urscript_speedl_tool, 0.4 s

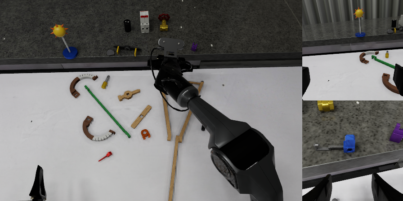R 75 589 492, 16 59 80, 98 -2 -18, 44. L -327 520 81, -7 7 100, 99 10 6, 100. Camera 710, 0 88 48, 100 0 0

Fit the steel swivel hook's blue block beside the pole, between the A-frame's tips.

speedl(in_tool([0.016, 0.002, 0.015, -0.01, 0.05, -0.01]), a=5) # right
rq_move(141) # right
speedl(in_tool([0.000, 0.000, 0.000, 0.00, 0.00, 0.00]), a=5) # left
rq_move(0) # left
